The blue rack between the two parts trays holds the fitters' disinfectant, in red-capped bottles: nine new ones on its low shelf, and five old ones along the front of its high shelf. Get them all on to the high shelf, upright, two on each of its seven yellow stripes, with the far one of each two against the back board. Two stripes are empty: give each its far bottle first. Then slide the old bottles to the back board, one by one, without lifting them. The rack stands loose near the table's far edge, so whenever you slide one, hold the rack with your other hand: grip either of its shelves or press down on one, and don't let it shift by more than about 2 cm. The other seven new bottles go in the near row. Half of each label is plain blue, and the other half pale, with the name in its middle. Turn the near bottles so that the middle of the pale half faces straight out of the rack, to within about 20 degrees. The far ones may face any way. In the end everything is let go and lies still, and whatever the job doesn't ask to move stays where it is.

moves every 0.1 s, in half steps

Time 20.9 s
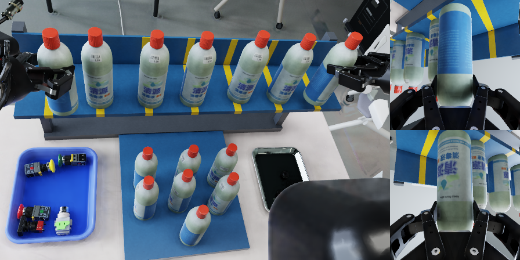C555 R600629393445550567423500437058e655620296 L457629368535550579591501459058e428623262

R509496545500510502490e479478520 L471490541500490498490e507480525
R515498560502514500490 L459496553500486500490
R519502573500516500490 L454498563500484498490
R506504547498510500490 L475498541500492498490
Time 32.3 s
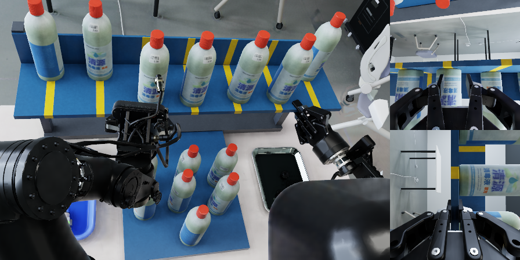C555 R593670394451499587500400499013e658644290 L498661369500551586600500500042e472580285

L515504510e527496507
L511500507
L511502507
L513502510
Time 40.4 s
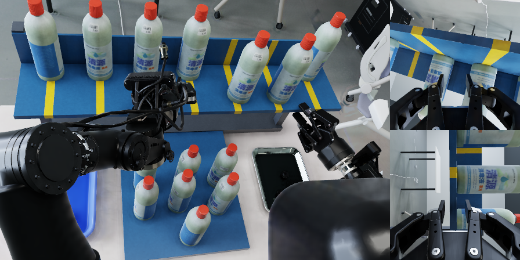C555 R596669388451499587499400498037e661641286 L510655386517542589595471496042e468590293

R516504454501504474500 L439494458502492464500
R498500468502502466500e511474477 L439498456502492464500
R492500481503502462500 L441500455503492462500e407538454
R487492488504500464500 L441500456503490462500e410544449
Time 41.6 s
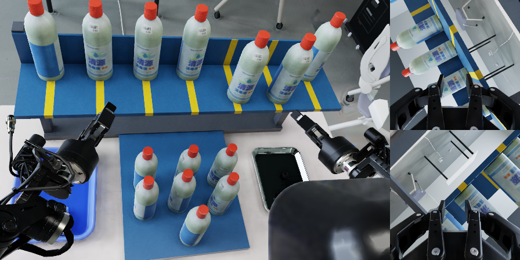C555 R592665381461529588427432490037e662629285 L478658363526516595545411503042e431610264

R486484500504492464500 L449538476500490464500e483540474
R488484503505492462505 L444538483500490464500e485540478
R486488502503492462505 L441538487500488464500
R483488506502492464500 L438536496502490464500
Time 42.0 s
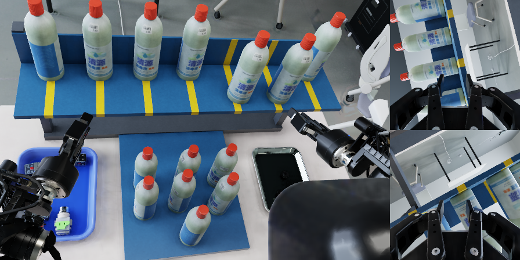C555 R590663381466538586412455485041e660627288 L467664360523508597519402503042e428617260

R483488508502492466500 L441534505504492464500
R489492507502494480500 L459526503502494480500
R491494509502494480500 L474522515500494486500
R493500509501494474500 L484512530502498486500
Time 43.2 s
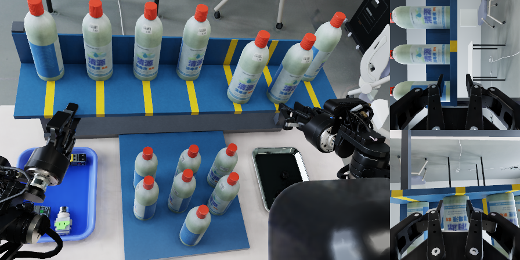C555 R586663386476549583403494475042e652617299 L460669370520501598500400501042e427634261

R493504511500496484500 L502498514
R495502505501498490500 L503498508500500498460e501520492
L503498504500502498460e500522486
L500502500498500498472
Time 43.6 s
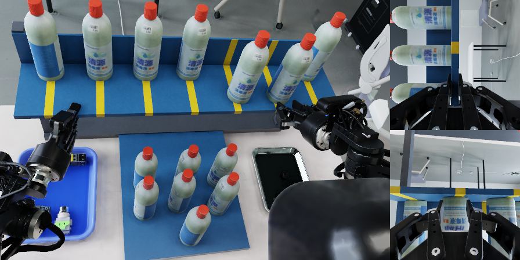C555 R585663387477550583404500474042e649614300 L460668372520500598500400500014e427636260

Re496488500 L498502500498500500487
Re496488500 L498502500500500500487
L498502500500500500487
hold
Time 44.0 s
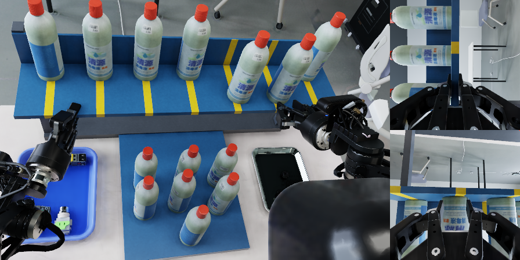C555 R585663387478550583403500474042e649613300 L460668372521500598500400500014e427637260

hold
hold
hold
hold
hold
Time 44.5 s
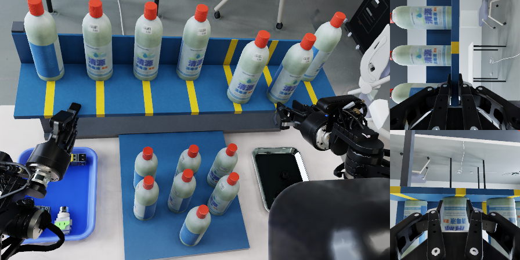C555 R585663387478550583403500474042e648612301 L460668372521500598500400500014e427637260

hold
R496500516
R492500531
R493500541
R491502541
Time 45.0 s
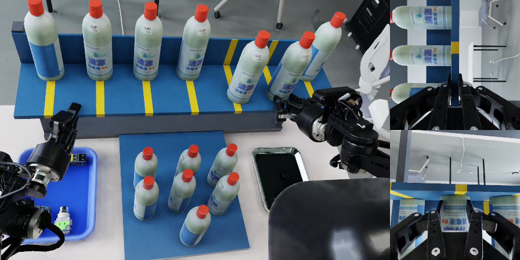C555 R583663393477550583404500474042e645612304 L460668372521500598500400500014e427637260

R490502551e465484526
R487502561e456484529
R489496561
R489498555
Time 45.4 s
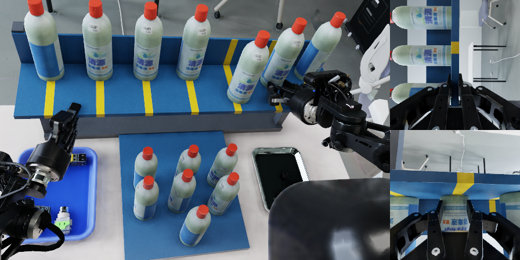C555 R581663405477550583404500473043e638611309 L460668372521500598500400500014e427637260

R491502541
R494502530
R496502518
R499502512e485490504
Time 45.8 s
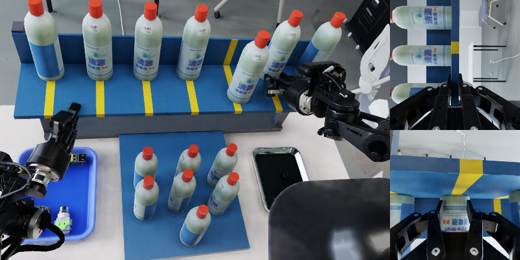C555 R579663410477550583404500474043e634611312 L460668372521500598500400500014e427637260

R499502506e490490503
R501498504
R503492476
R506486448
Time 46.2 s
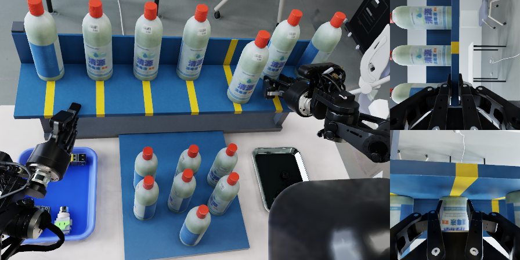C555 R579663407477551583404500473043e635610311 L460668372521500598500400500014e427637260

R500482434498498500500
R490480432
R484478434
R489484460e500468480
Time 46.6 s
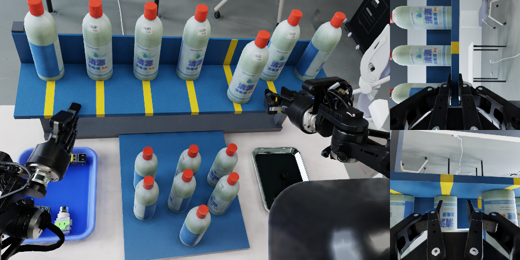C555 R577660394477552582404500473043e639606306 L460668372521500598500400500014e427637260

R480494463e487464488
R470500452500498498500
R457504442
R476502467
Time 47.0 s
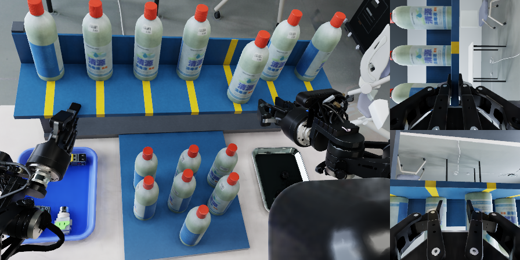C555 R571660385476552582404500472043e635600305 L460668372521500598500400500014e427637260

R472504484
R467508492e449468508
R461506491
R466504494502500498500
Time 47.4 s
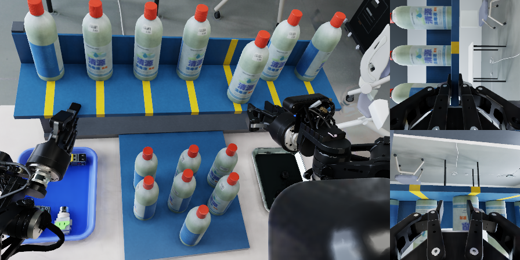C555 R565662383476552582404500472043e628596306 L460668372521500598500400500014e427637260

R484502498e466480500
R488502503
R485498506
R485502506502502500500
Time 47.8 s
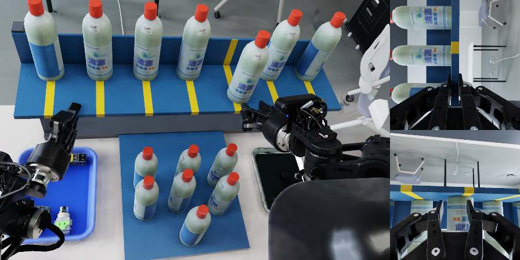C555 R562662383477551583404500473043e622593307 L460668372521500598500400500014e427637260

R489502505e462478495
R490504503e457474491
R487496506
R485500508
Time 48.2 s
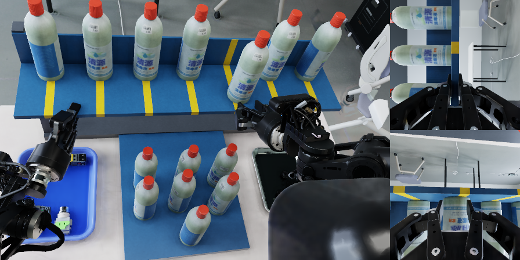C555 R559663384477551583404500473043e616590306 L460668372521500598500400500014e427637260

R491502505e468486494
R496502501e475486493
R500496502
hold
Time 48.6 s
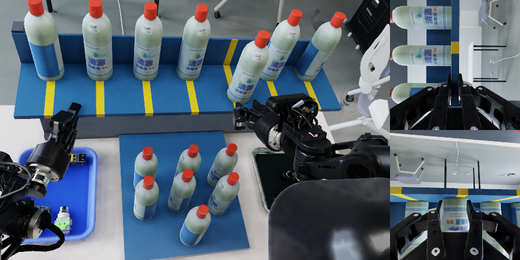C555 R558663384477551583404500473043e612589306 L460668372521500598500400500014e427637260

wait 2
R496498516
R492498531
R491502539
R489504539e461500505
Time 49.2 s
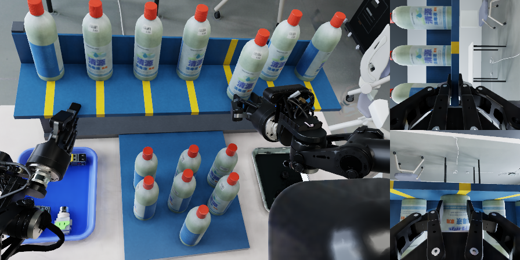C555 R557663390477551583404500473043e610590307 L460668372521500598500400500014e427637260

R486502545e455502507
R486498549
R489500539
R492504531
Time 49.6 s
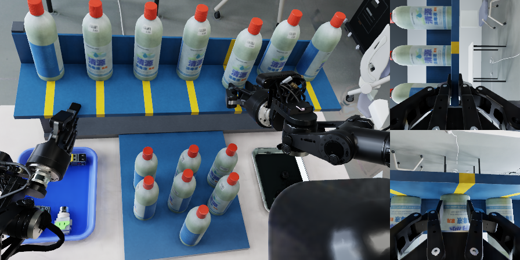C555 R554662399477551583404500473043e604592309 L460668372521500598500400500014e427637260

R493504527
R493504523
R494504517e481506504
R497504512e482502500
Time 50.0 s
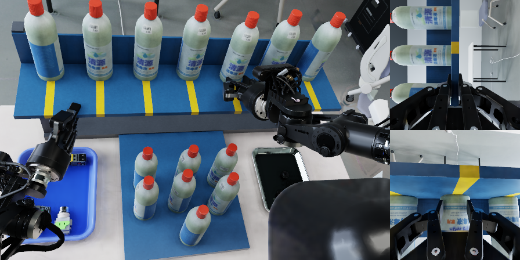C555 R553663403477551583404500473043e602594311 L460668372521500598500400500014e427637260

R497502510
R497500512
R496502514
R499504510
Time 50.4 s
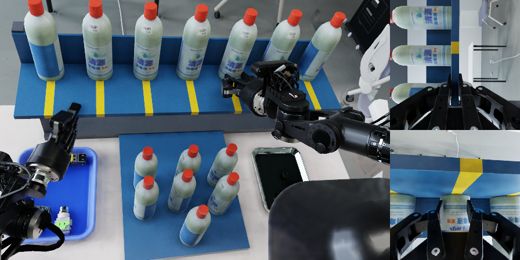C555 R552662405477551583404500473043e600594311 L460668372521500598500400500014e427637260

R499504508
R499504508
R500504504
hold
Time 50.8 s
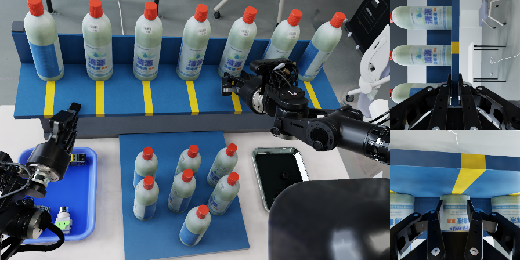C555 R552662407477551583404500473043e599595311 L460668372521500598500400500014e427637260

hold
hold
hold
hold
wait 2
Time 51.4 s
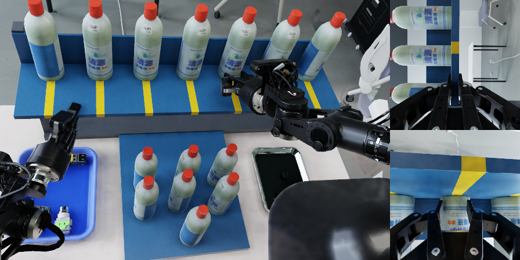C555 R552663407477551583404500473043e600595311 L460668372521500598500400500014e427637260

hold
R501494474 L500500500500500500525
R504488448500496500500 L500500500500500500525
R502478436500486500500 L500500500500500500520
R500474434500480500500 L504494500500500500505
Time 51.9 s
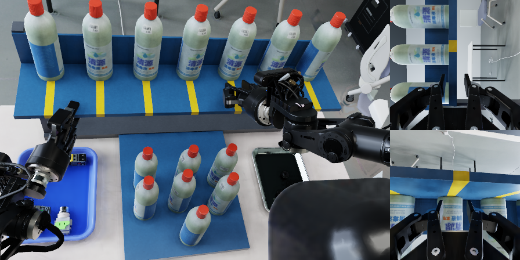C555 R552662396472552581406501467043e604590307 L460669372520501598500400501037e427637259

R498474433500478502500 L504494500e499512490
R496484433500476502500 L501494478e497508473
R494494431500474500500 L493502455
R495500441500476500500 L491502455
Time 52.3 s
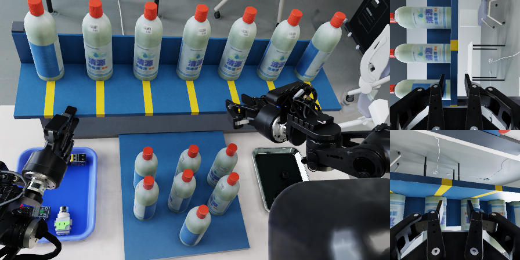C555 R550660382458553574414501450043e612585301 L459669367520501598500400501038e427636255

R495512443498476502510 L500502466497504510500
R495522439498476502510 L512506469496510518500
R495526441498478500507 L514506471496510518500e499488476
R493530445498476500511 L517510480496512520500e498494480
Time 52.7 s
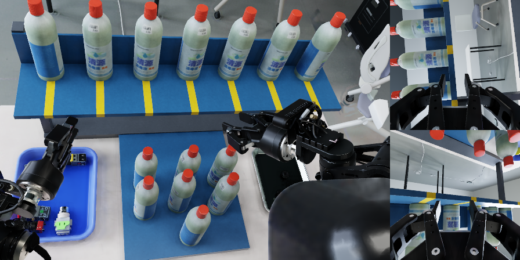C555 R548664370445553564424500435054e617585300 L461670361526506596511401503038e426632251

R493538445498474500510 L520512486495514522500
R496540449498478500506 L517510490495512522500
R496542449498478500510 L517510492497512524500
R495546445496474498509 L521512491497516524500
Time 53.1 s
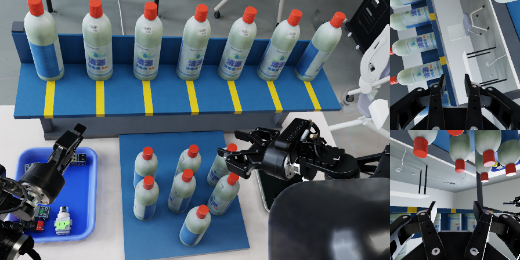C555 R546672359435554553438501422067e619587302 L465673358534513593527404504038e426630250

R496546447496476498506 L519512492497514522500
R496542449498478500506e518526518 L515514494499514522505
R495544443496476498505e520530521 L519516492501516522505
R497542445496478500500 L515516492499514522500
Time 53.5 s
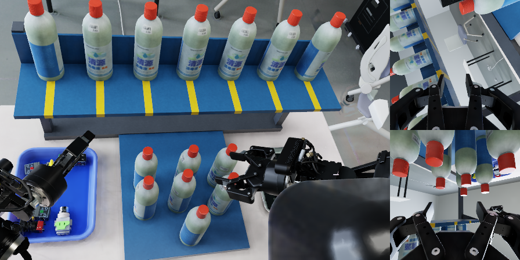C555 R544681347427556539453501412075e621592306 L469676356541520589541409501042e426629250

R499544445498476500500 L517516492499514522506
R503552444496478498500 L515516492501516522505
R503552444496478498500e519540525 L515518492501516522500
R502532464498486500500e531536514 L508510497502508514500
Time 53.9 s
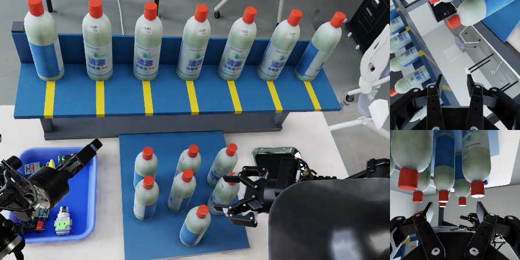C555 R544691336423558526469500405075e622598310 L472680354547526584554416496046e426629251

R509534475498490500500 L513510496502510514507
R510546467500484498500 L517516490504516521507
R512550465498484498500e520544517 L515516492504516521500
R511542473498488498500e531544510 L517518492503518523507
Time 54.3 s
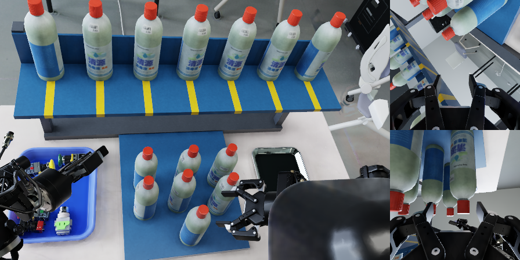C555 R546699329421559517480501402075e625605313 L476683352553531579564424487053e426629252

R510532483498492500500 L523522491505524529506
R510526487498494500500 L524522489506526531509
R507522489500494500500 L524520489507526529506
R505522489500494500500e522528501 L524522489507526527509e501514506
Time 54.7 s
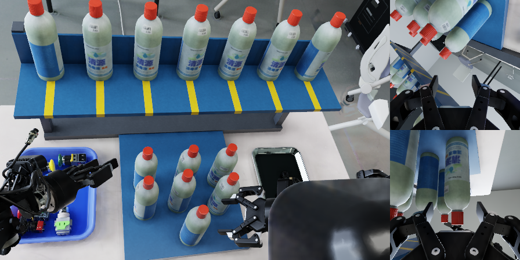C555 R547705326421560512485500401075e628610315 L481689349560541569574439472064e426630254

R507520491498496500500e528530499 L523520491509526527506e501516508
R504510499 L523520491509526527507
L523520491509528527500
L523518491511528526500
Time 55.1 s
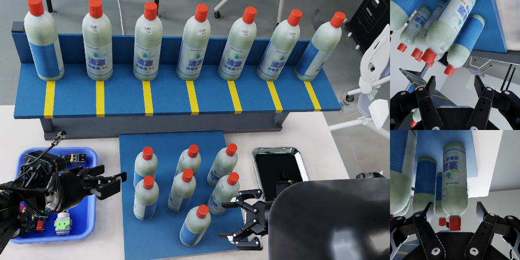C555 R548707325420560511486499401075e631614315 L486694345564549559577456453071e426632256

Re515508494 L521518491511528526500
Re519508494 L521518491511530526500
L521516493511530524500
L519516492513530522500
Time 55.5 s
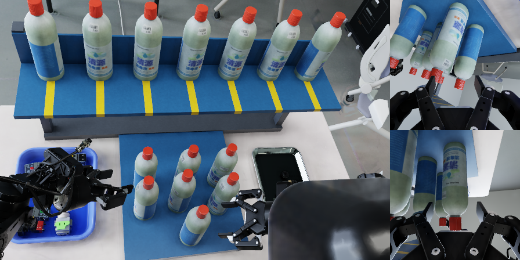C555 R548707326420560511486499401075e632614314 L490699342567557548570473434071e427633260

L519514494513530522500
L510506501508516513500
L510504501509516511500
L508508497510522515500
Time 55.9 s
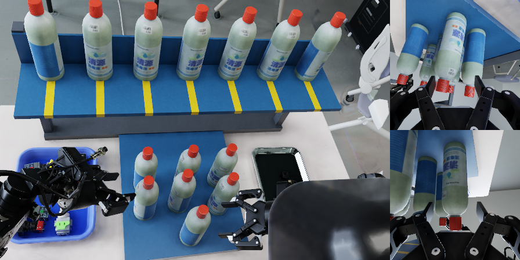C555 R548707326420560511486500401075e633615314 L493702340567563540561485422071e428634263

Re513506496 L510504501509518511500
Re513506496 L508502503509518509500
L508506501509522511500
L508504501511520511500
